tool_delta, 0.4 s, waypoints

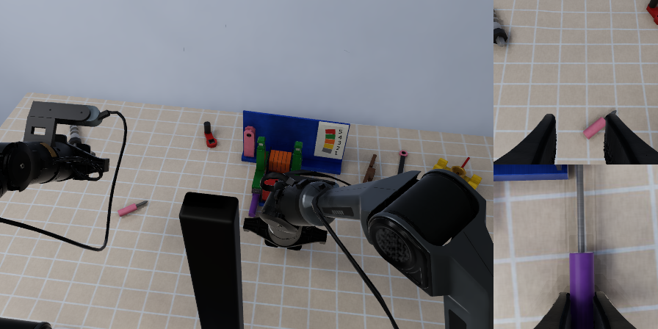R 71 745 486, 6 94 33, 98 0 -19, 14. L -273 559 524, 9 69 72, 99 0 -12, 27. Camera 766, 0 74 67, 100 0 0

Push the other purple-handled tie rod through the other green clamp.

R513499503500500500486 L500500500500500500501
